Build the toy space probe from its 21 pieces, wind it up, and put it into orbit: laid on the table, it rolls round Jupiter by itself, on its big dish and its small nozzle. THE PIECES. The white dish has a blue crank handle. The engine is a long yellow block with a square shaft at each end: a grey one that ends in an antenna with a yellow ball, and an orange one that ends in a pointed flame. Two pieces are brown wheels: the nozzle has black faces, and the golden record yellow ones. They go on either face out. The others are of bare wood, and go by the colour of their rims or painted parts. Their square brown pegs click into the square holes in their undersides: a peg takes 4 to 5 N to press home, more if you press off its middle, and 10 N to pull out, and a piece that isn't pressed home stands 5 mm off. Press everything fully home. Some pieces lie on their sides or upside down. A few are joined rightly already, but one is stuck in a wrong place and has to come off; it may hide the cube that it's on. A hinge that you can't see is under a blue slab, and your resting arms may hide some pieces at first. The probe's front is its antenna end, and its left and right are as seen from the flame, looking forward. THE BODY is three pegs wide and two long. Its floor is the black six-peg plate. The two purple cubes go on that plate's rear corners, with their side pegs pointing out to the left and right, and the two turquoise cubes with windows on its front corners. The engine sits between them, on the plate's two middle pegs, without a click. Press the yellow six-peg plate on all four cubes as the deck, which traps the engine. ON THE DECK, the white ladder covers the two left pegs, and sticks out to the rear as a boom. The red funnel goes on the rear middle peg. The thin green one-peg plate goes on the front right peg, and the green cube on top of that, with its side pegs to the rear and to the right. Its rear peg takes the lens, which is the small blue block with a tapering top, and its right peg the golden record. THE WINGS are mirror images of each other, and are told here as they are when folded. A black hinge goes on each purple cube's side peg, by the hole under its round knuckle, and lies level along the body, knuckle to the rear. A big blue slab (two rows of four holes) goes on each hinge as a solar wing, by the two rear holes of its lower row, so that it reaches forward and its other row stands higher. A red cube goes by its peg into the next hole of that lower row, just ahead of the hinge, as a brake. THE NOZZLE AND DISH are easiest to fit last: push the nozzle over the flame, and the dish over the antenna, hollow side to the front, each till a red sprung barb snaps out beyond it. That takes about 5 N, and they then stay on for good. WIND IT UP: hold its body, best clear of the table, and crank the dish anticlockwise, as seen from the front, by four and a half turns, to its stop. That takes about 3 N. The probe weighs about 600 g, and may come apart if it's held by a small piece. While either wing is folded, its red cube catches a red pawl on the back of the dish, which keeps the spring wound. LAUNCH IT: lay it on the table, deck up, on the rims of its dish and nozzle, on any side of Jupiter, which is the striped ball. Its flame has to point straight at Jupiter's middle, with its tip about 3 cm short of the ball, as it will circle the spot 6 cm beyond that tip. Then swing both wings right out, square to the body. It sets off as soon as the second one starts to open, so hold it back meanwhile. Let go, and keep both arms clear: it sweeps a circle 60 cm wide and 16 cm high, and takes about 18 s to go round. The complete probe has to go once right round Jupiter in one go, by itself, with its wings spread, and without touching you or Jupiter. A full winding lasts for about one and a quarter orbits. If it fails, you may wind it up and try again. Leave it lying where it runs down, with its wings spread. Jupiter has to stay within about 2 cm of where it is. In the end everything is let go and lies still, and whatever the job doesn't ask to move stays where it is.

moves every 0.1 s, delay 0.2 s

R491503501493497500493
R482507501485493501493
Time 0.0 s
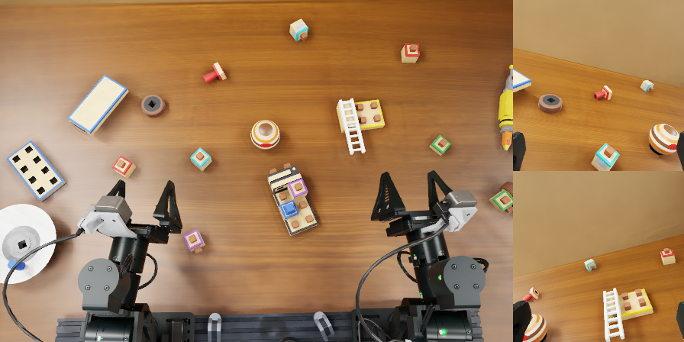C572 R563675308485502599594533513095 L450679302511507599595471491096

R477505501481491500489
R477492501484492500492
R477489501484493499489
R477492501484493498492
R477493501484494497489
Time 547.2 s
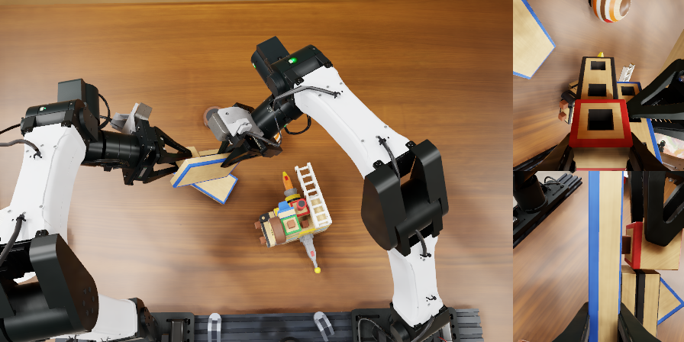C572 R481684315430554453448506585016 L466681315578561510554425539031

R497497503502500502490
R497497503502500503490
R497497504502500503490
R497496504502500503490
R497496504502500503490
R497496504502500503490
R497496504502500503490
R497496504
R498496503
R498496503
R498496502
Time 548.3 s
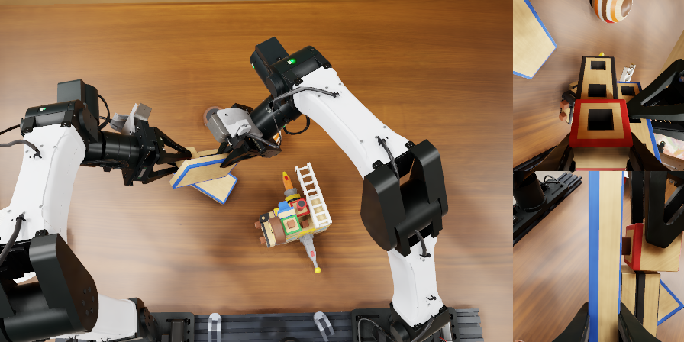C572 R480684314430554453447504585016 L466681314578561510553425539031

R497496501
R498496501
R498497501
R499497501
R499497501
R499497501
R499497501
R499497501
R499497501
R499497501
R499497501
R499497501
R499498501 L497500502
L494501504
R500499501 L491501506500499500490
R500500501500500500490 L492502506
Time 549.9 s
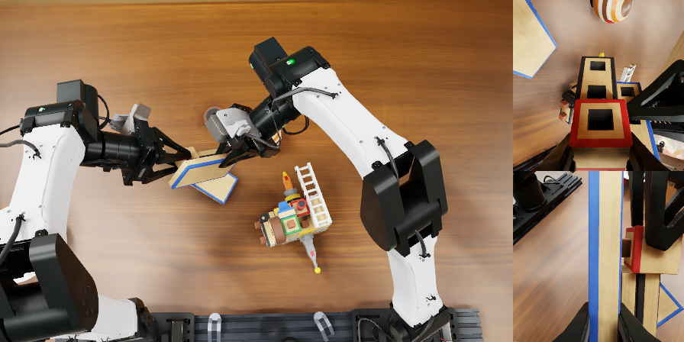C572 R480684314429553453446504584016 L465681314579561510553425540031

R501501500 L492502507502500502490
R502502499 L491502507502501503490
R502502499 L494501506502501503490
R502502499 L497501504503501503490
R503502499 L499500503503501502490
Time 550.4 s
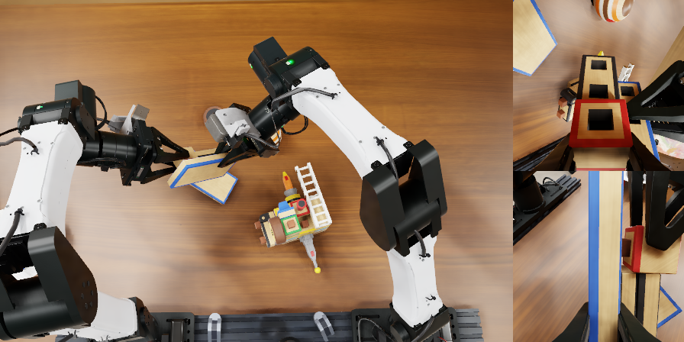C572 R479684315429553453447503585016 L465681314580560509551425542031

R503502499 L499500503503501502490
R502502499 L499500503503501502490
R502502499 L499500503503501502490
R502502499 L499500503503501502490
R502502499 L499500503503501502490
R502502499 L499500503502501502490
R502502499 L498500502502500502490
R501502498 L498500502
R501501498 L498500501
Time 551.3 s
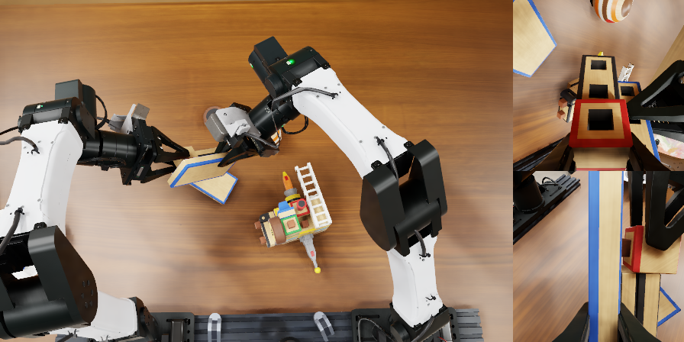C572 R480684315429553454447503585016 L465681315580560510552425541031

R501501498
R501501498
R501501498
R501501498
hold
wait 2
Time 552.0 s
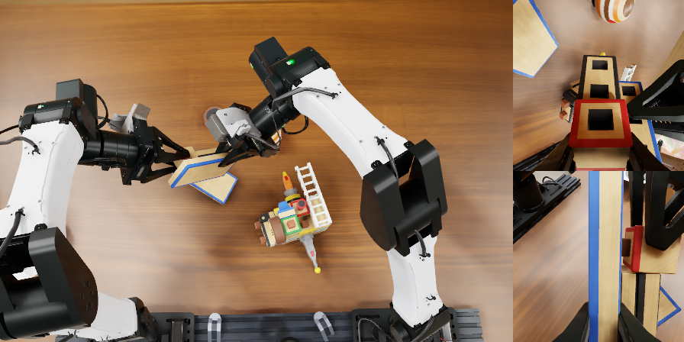C572 R480684315429553453447503584016 L465682315578561509553426541031

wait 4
L497501501503500502490
L495502502506500504490
L493503501508500505490
L494504499505500504490
L495504498
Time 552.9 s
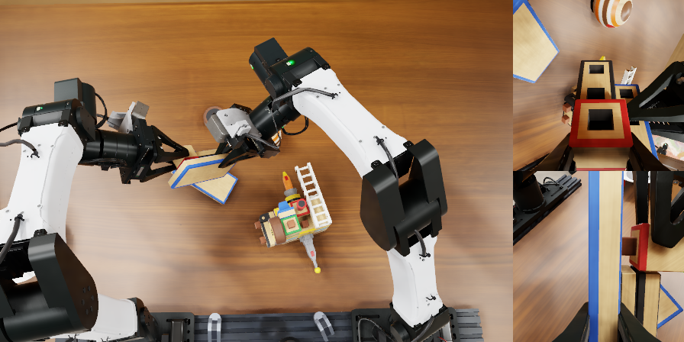C572 R480684314429552453447503584016 L464681315577563513555425536031

L498503500500500500490
L500502501499500499490
L500502501
hold
L500502501
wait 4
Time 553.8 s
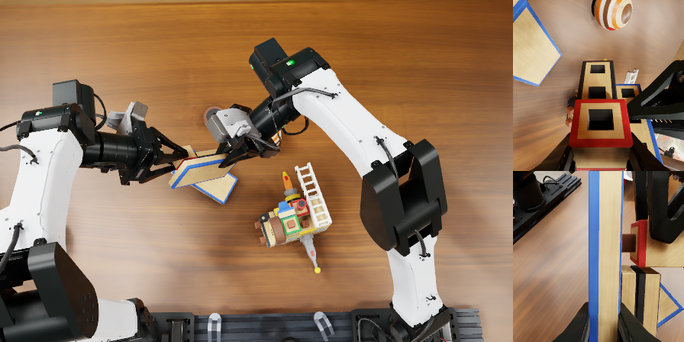C572 R480684314429553453447503584016 L464681315576564514556425535031

hold
hold
hold
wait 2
L501502501500501500490
L503505500499502501490
